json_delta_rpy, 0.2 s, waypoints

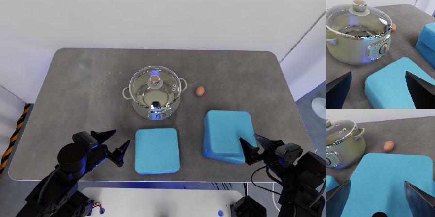R 241 -304 214, 83 42 -38, 33 -90 -28, 71. L 229 157 209, 72 -55 -41, -54 -83 17, 71. Camera 50 11 795, 46 0 -89, 3 -100 2

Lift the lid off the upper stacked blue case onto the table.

{"right": {"position": {"x": 4.9, "y": -5.8, "z": -2.4}, "rotation": {"roll": -3.0, "pitch": 2.5, "yaw": 7.0}, "grip": 0.70}, "left": {"position": {"x": 7.8, "y": -27.1, "z": 2.0}, "rotation": {"roll": 3.4, "pitch": 0.9, "yaw": -5.4}, "grip": 0.71}}
